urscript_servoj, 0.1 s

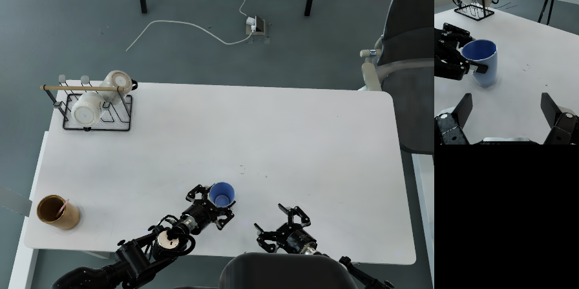R joints -2 -28 39 107 29 -11 10, 300 -79 126, 66 56 -50, 65 -76 0, 87. L joints -17 17 -27 -85 -42 4 -14, 367 46 80, 67 -56 -49, 64 76 0, 77. Camera 72 55 1209, 38 2 -93, 4 -100 0
servoj([-0.0324, -0.4847, 0.6894, 1.8591, 0.5097, -0.1899, 0.1742]) # right
rq_move(3) # right
servoj([-0.2946, 0.2979, -0.4641, -1.4766, -0.7365, 0.0724, -0.2501]) # left
rq_move(32) # left

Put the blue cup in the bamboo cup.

rq_move(0) # right
servoj([-0.2987, 0.3372, -0.4864, -1.5613, -0.7611, 0.1279, -0.2679]) # left
rq_move(148) # left
